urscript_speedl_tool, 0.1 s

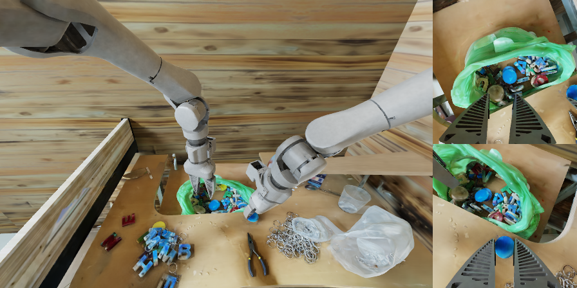R 125 544 394, -15 95 28, 88 0 47, 38. L -48 514 462, 4 100 5, 92 -2 -40, 50. Base. Camera 645, 0 54 84, 100 0 0

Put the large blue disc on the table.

speedl(in_tool([-0.086, 0.086, -0.016, 0.12, 0.14, -0.38]), a=5) # right
rq_move(183) # right
speedl(in_tool([0.091, 0.031, 0.139, -0.03, -0.03, -0.04]), a=5) # left
rq_move(147) # left
set_base([0.000, 0.000, 0.00])
